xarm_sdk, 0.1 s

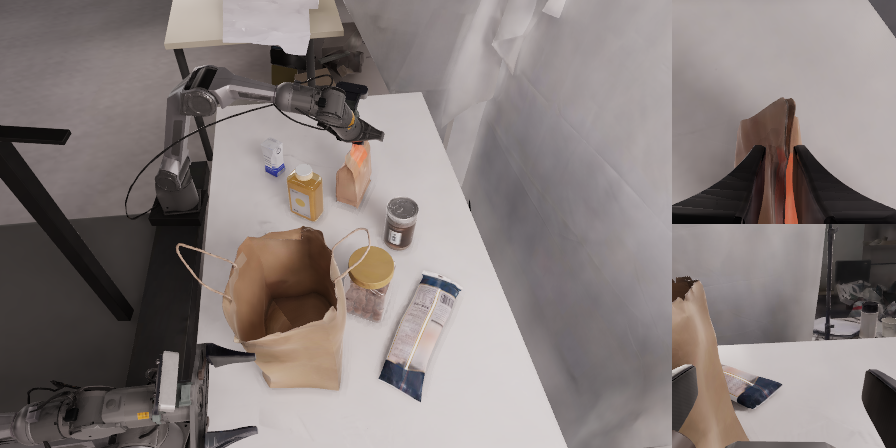R 186 -306 218, 100 -1 -4, -1 -100 -9, 100. L 466 301 180, 37 46 -81, 83 -55 7, 14. Camera 289 -554 902, 9 63 -77, 99 -14 0
right.set_servo_cartesian([185.9, -306.3, 218.2, -115.5, -84.2, -65.2])
right.set_gripper_position(850)
left.set_servo_cartesian([465.9, 300.9, 180.4, 174.9, -35.8, 59.7])
left.set_gripper_position(123)

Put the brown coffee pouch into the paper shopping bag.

left.set_servo_cartesian([479.1, 291.4, 240.7, 167.7, -39.9, 58.8])
left.set_gripper_position(0)
